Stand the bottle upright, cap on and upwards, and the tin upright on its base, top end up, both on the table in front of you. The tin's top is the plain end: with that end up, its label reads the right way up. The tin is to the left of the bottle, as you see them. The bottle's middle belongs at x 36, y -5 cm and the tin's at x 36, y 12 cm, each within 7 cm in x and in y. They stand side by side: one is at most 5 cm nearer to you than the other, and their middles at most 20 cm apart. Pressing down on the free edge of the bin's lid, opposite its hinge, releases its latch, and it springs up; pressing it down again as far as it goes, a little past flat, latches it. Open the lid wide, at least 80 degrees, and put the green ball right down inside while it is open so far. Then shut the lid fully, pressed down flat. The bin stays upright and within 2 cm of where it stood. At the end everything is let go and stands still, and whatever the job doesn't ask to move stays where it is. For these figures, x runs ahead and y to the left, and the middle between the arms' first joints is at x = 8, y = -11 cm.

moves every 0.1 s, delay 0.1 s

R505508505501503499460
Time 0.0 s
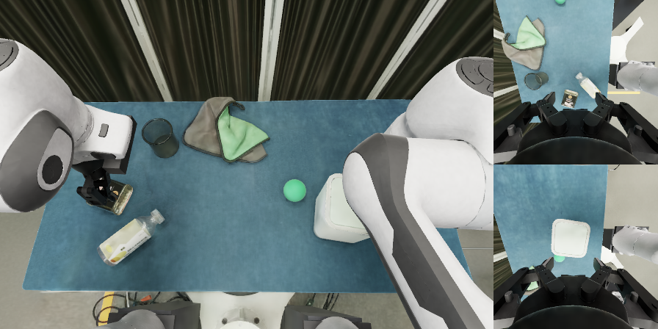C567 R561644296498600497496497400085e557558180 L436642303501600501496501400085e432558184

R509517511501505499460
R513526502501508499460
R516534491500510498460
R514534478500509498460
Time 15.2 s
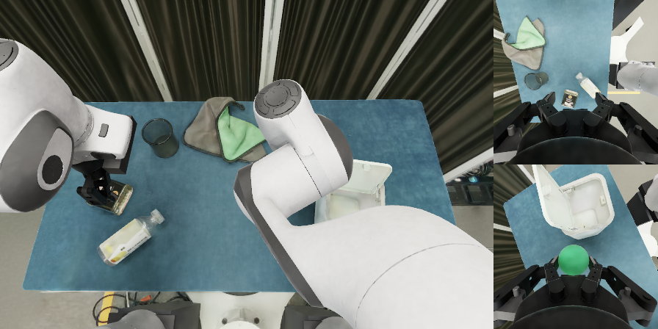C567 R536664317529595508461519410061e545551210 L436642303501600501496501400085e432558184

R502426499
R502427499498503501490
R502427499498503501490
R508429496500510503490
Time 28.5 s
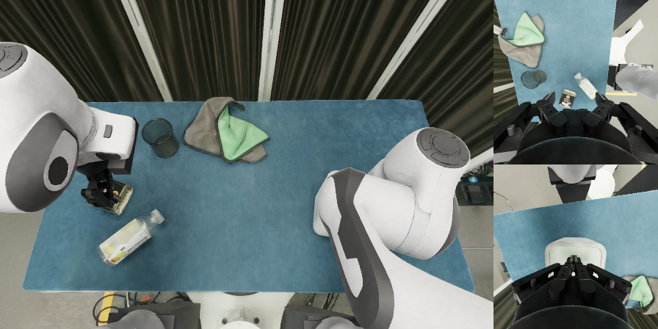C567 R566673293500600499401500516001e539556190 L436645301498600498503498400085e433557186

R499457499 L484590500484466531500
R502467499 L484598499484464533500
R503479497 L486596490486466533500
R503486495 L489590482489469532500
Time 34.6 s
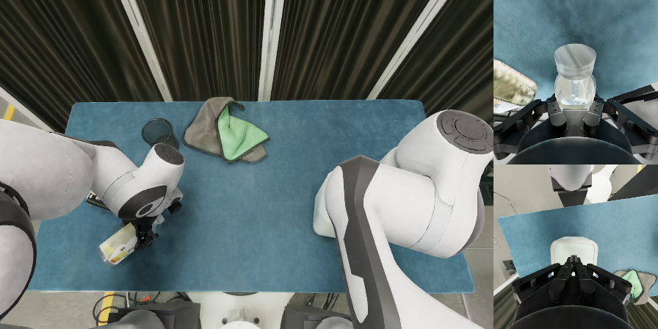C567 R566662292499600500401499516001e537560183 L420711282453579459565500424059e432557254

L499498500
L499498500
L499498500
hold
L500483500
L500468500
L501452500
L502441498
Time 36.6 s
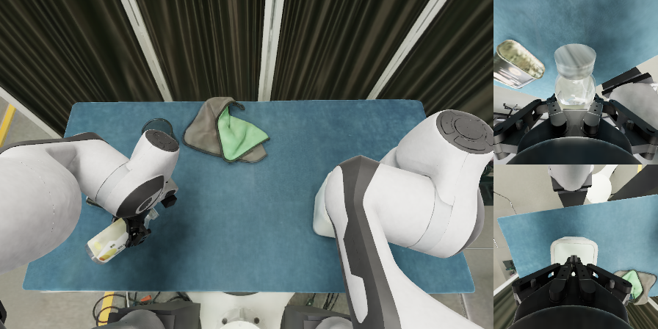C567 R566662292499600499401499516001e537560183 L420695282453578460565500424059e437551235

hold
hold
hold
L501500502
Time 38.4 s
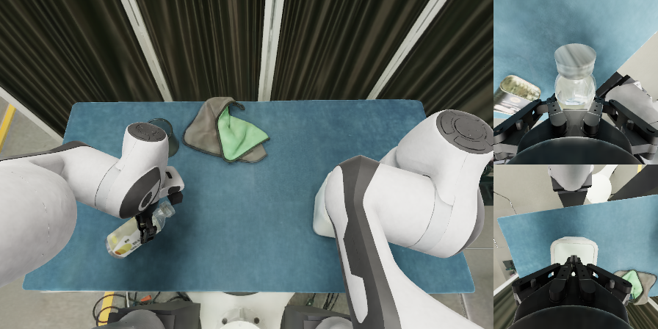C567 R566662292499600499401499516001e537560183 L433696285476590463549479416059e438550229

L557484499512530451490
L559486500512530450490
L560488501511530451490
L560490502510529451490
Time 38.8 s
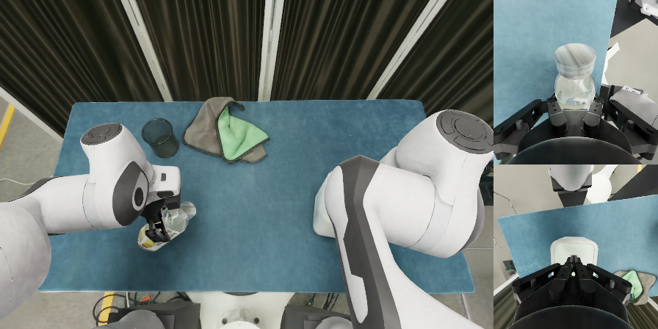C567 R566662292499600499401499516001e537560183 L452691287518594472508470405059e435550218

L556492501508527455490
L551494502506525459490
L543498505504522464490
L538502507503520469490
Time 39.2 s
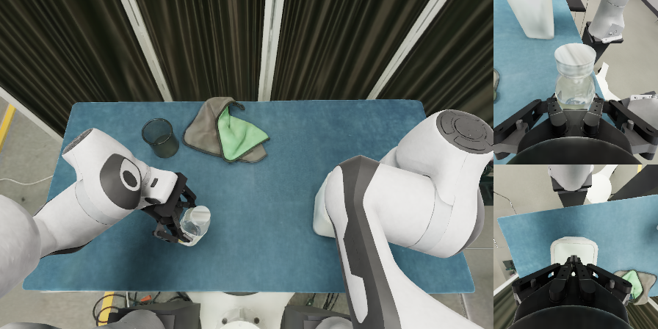C567 R566662292499600499401499516001e537560183 L470686286554579470470485406059e432550223

L528513507502515476490
L521522507501512482490
L512528504500507489490
L505530503499504495490
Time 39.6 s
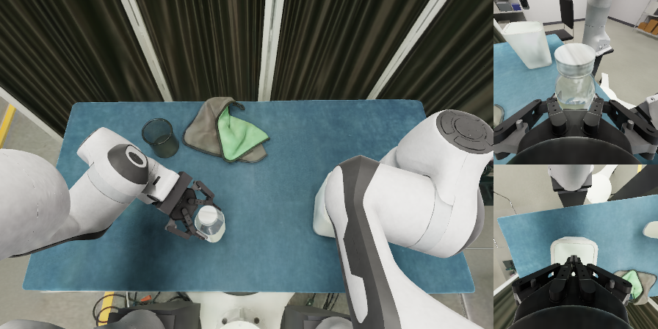C567 R566662292499600499401499516001e537560183 L480687287568564463453499412059e435552237

L500525501
L499519501
L498514501
L498512501
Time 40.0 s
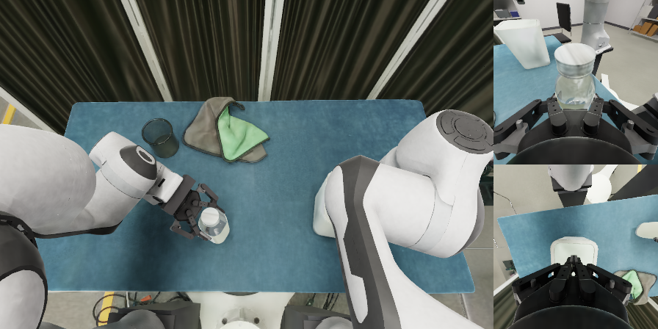C567 R566662292499600499401499516001e537560183 L481694288569561461451499413059e438555247

L498512500
L498513500
L498512500
L498510500
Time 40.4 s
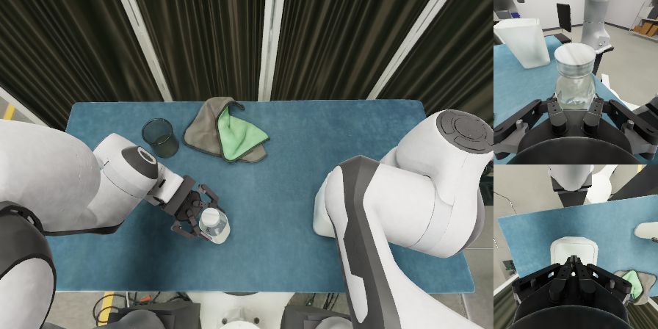C567 R566662292499600499401499516001e537560183 L481695288569560461451500413059e438555249

L497509500
L498508500
L498507500501500502526
L498507500501500502526
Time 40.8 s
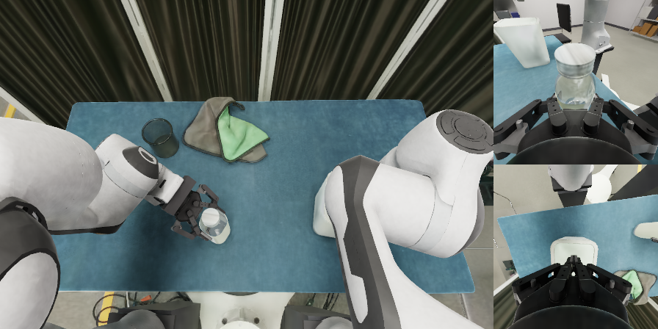C567 R566662292499600499401499516001e537560183 L481696288569560460451500413059e439556250

L497506499501500501526
L497505499501500501520
L497503499500500500507
L498502499
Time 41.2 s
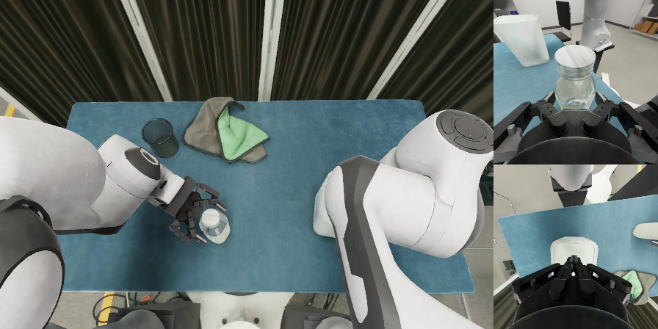C567 R566662292499600499401499516001e537560183 L481697288568561461450500413085e439556251

hold
hold
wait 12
L492489506
L483479511
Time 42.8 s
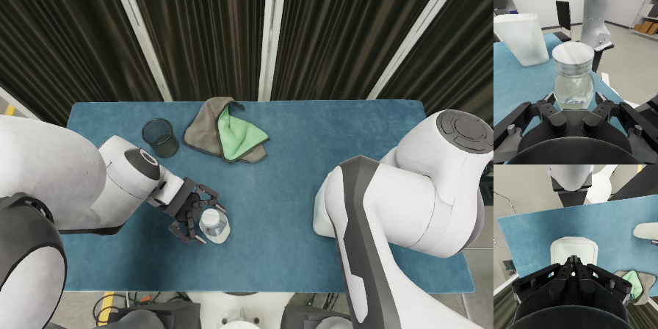C567 R566662292499600499401499516001e537560183 L481698288569561461450500413085e439556251

L471464518
L459451521
L461431518499500503500
L467417513499499504500
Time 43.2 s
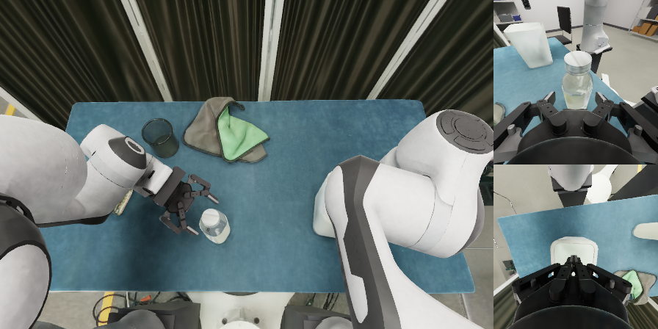C567 R566662292499600499401499516001e537560183 L475690293570559461450501413085e436555247

L474408507494495510500
L477404503490492515500
L471418504481483526500
L463435507475476535500
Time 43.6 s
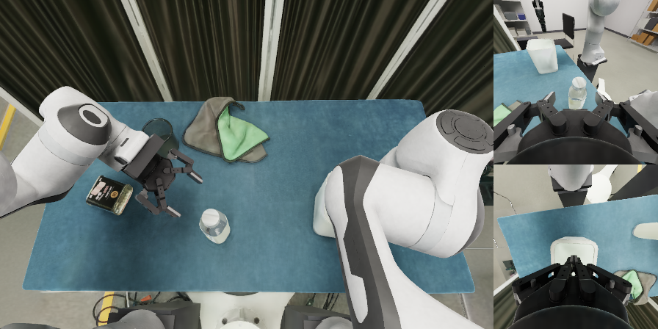C567 R566662292499600499401499516001e537560183 L469664298569560460456491411085e430551231

L456459511469469543500
L453476514466465547500
L452491517464463549500
L451499518463463550500
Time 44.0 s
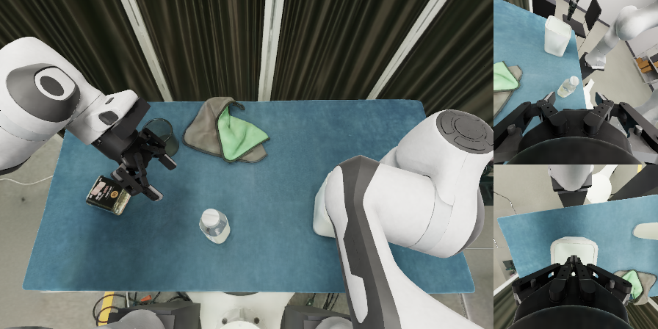C567 R566662292499600499401499516001e537560183 L458649302556572460496453412085e428550221

L450504521464461550500
L449506524466460551500
L449507526469459552500
L449505527471458553500
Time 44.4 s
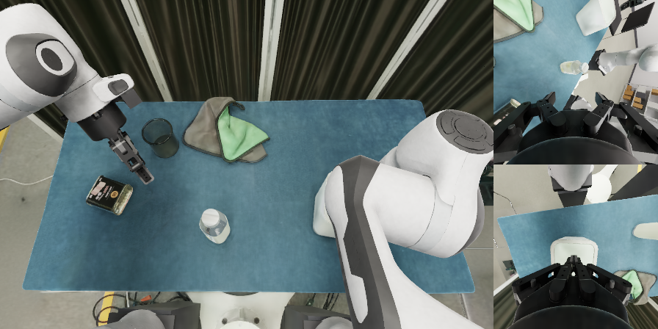C567 R566662292499600499401499516001e537560183 L446648306539579452555439443085e430550228

L449503527475457554500
L448501527479456555500
L448500527483456557500
L448499526486457558500
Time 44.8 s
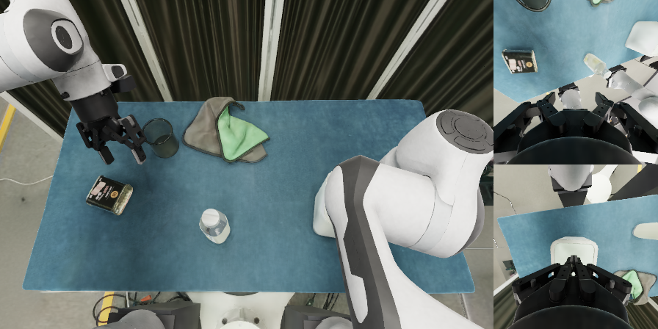C567 R566662292499600499401499516001e537560183 L434649313521580444595470492085e431552240

L448499526489458559500
L449500526491459560500
L450507526493459561500
L451513527493460562500
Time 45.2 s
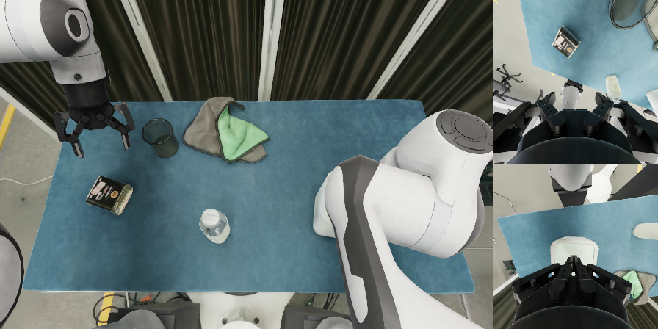C567 R566662292499600499401499516001e537560183 L421650319501579439589526536085e432555249

L456532525494464556500
L459547524495468551500
L467568520497478538500
L473581517499486528500
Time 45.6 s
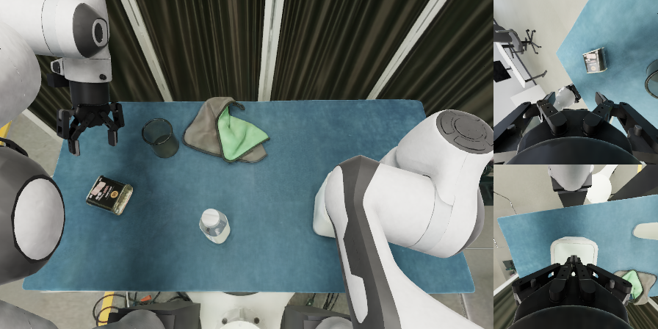C567 R566662292499600499401499516001e537560183 L411660324487571431546566559085e433562263

L478586513501493521500
L481585511502495517500
L483568509502497514500
L486552507502498511500
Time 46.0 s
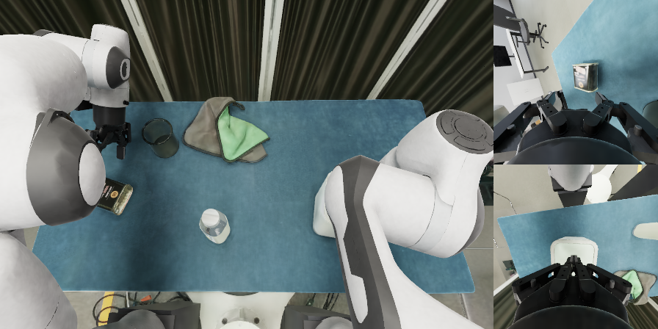C567 R566662292499600499401499516001e537560183 L407687326482568429528573562085e435573277

L488527507502499509500
L490509509503500507500
L491497511503500506500
L492494511504501506500
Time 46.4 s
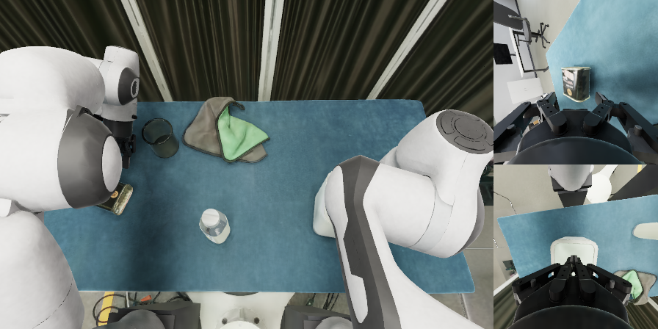C567 R566662292499600499401499516001e537560183 L406699326480566428524575562085e436579282

L492494509503500505500
L493495507503500505500
L493496505502501505500
L494497503502501504500
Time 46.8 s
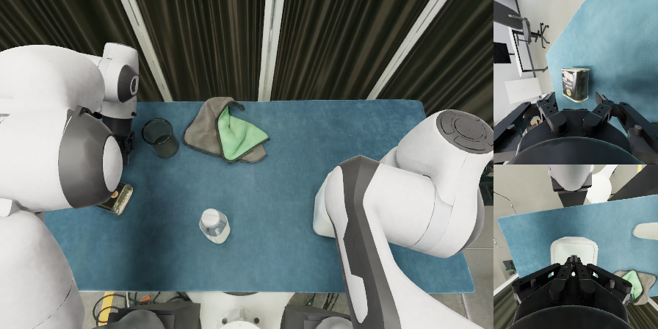C567 R566662292499600499401499516001e537560183 L405698328479567429522574563085e436579282

L497498501
L499498500
L499498499
L500499498
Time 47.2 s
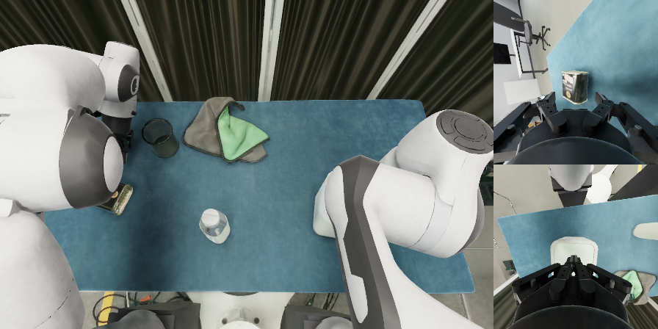C567 R566662292499600499401499516001e537560183 L404697329477567430520574564085e436579282

L500499498
L500500497
L500500497
L500501497
L500501497
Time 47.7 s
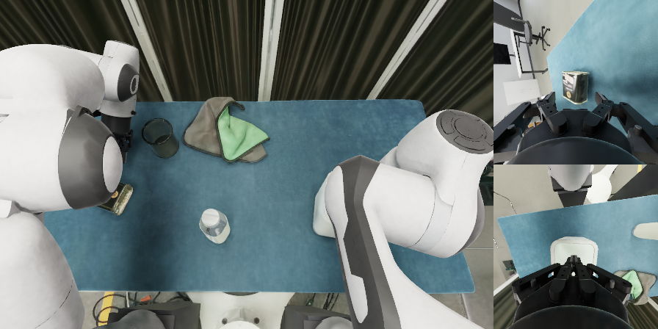C567 R566662292499600499401499516001e537560183 L404697329477567430520574564085e436578282

L500500498
hold
hold
hold
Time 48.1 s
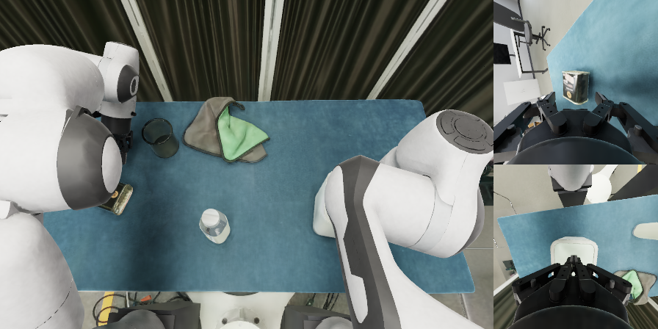C567 R566662292499600499401499516001e537560183 L404697328477567430520574564085e436578282

hold
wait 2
L497507490
L494514480499499499500
L493522474
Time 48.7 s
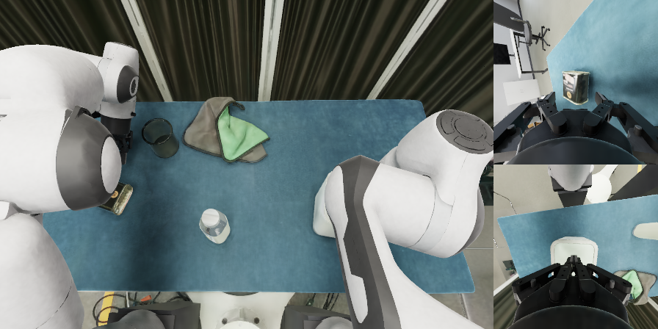C567 R566662292499600499401499516001e537560183 L404698327477568430521574564085e436578282

L493526473
L494524477
L495521481
L495517485
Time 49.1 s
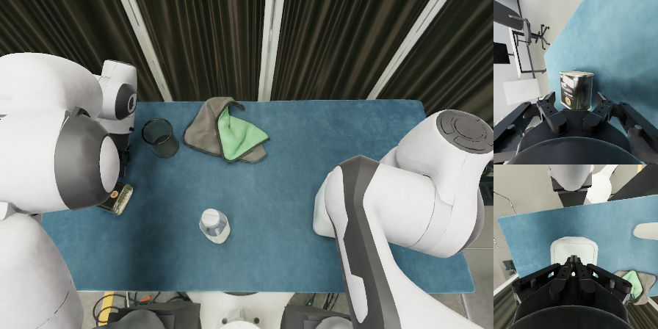C567 R566662292499600499401499516001e537560183 L402705320478567429521574564085e435578281

L495514488
L495512490
L495510491
L496507495
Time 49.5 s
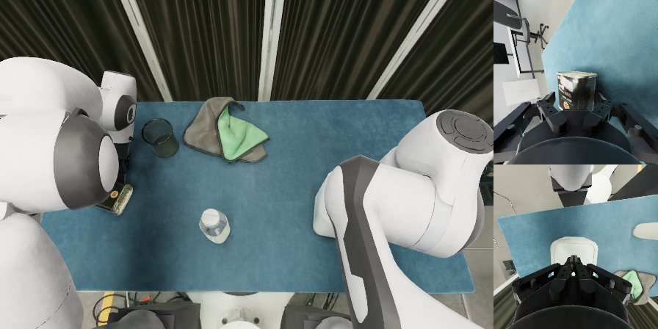C567 R566662292499600499401499516001e537560183 L401709315478567429521574564085e435578281

L497505497
L497504498500499501489
L497503498500499501489
L497503498500499501490
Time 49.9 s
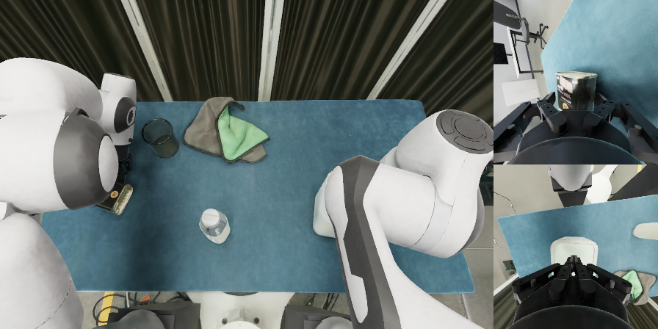C567 R566662292499600499401499516001e537560183 L401710315478568430521574564079e435578281

L497502497
L497503496
L497503497
L497503497
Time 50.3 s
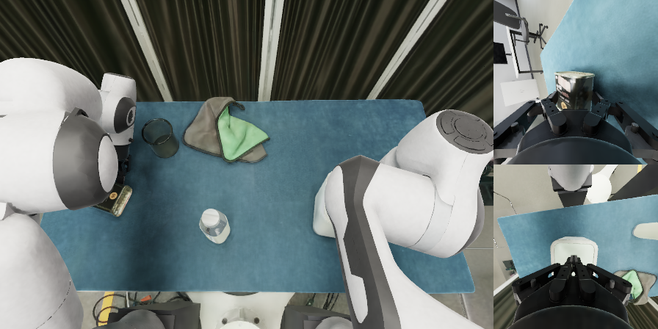C567 R566662292499600499401499516001e537560183 L401710315478568430521573565074e435578281

L498503497
L498503498
L499502500
L500501501499500500491
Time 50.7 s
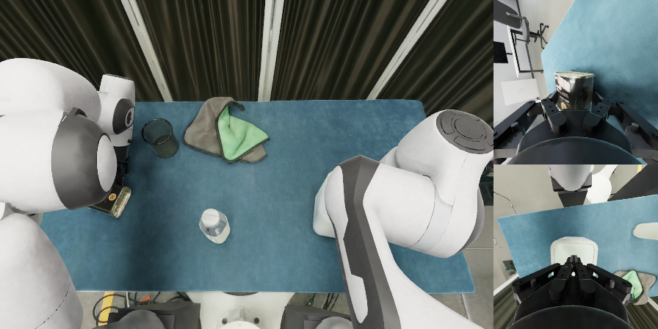C567 R566662292499600499401499516001e537560183 L400710314478568430520574564074e435577281

L501499502500500500491
L501496502500500500484
L502495501500500500492
L502493501500500500460
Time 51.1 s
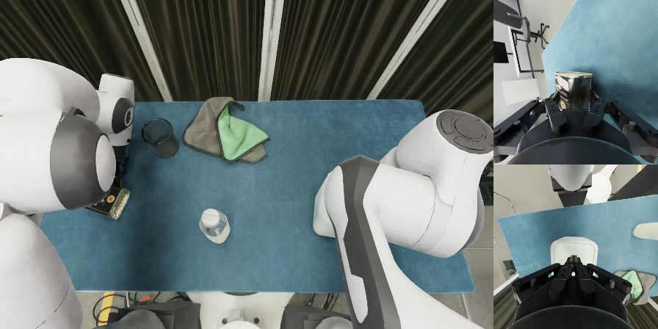C567 R566662292499600499401499516001e537560183 L400709314478567429520574564065e434577281

L502490501500500500460
L502487501500500500460
L502484501
L502485502500500499460
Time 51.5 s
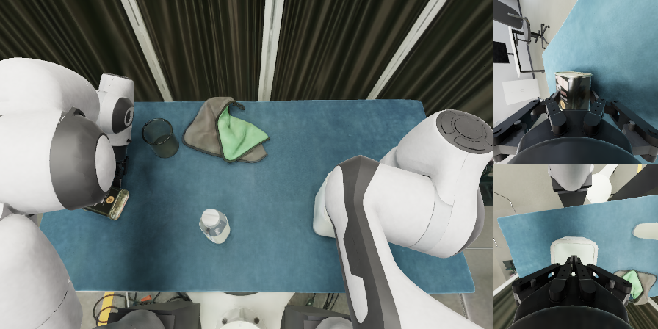C567 R566662292499600499401499516001e537560183 L399709314478567429520574564063e434577281

L502486502500500499460
L502487502500500499460
L503487502501500499460
L503487502501500499460
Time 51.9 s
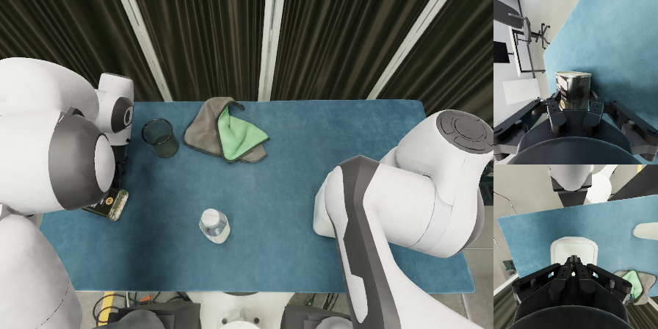C567 R566662292499600499401499516001e537560183 L399708314478567429520574564061e434577281

L503488502
L503490502500500499460
L502493500500500499460
L502496499500500500460
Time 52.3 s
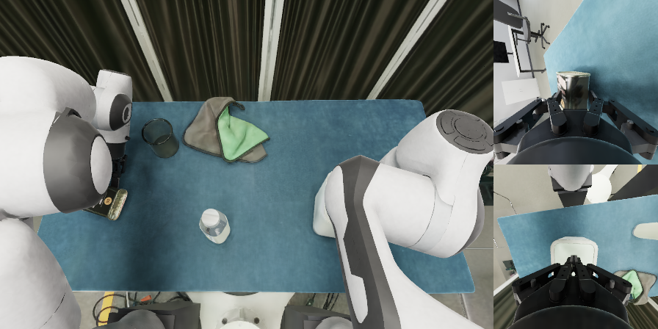C567 R566662292499600499401499516001e537560183 L400706315478567430520574565058e434576279

L502499499499501500460
hold
hold
hold
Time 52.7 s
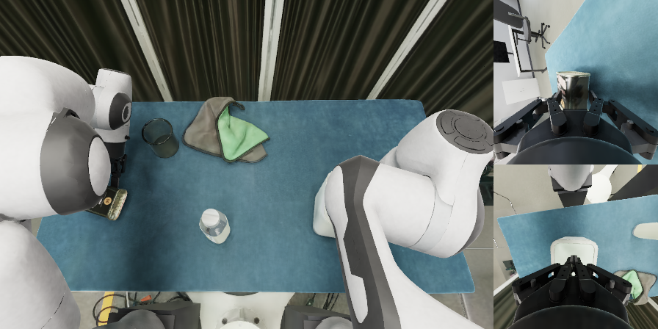C567 R566662292499600499401499516001e537560183 L400705314478567429520574564058e434575279

hold
L498501501
L498501501
L498501501
L499502501
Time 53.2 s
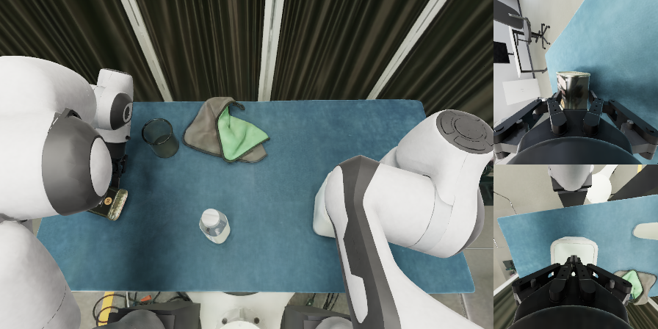C567 R566662292499600499401499516001e537560183 L400705314478567429520574564058e435575279

L499502501
L500502501
L500502501
L500500502503500499490
L500499502507500498490
L500496503513500496490
L501493502518499494490
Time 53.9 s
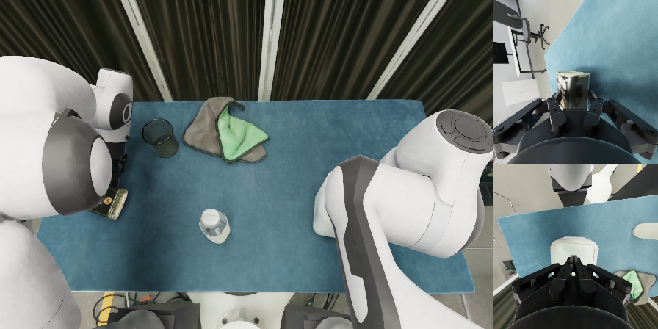C567 R566662292499600499401499516001e537560183 L400706315477569431521573565058e435574278

L503486500524499492490
L506481498528498490490
L508480498531498488490
L509481497533498487490
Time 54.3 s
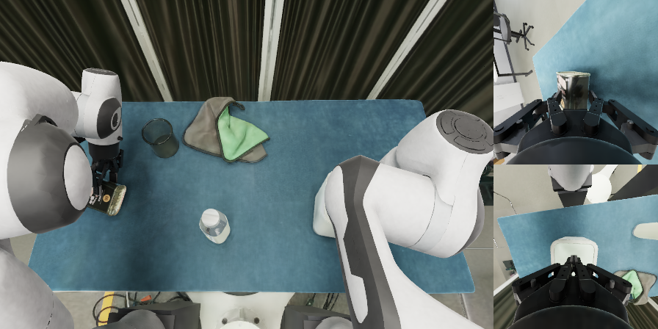C567 R566662292499600499401499516001e537560183 L398705318480582446525557578058e433567270

L510482495533497487490
L510483495533497487490
L510485495533497487490
L509485496533497487490
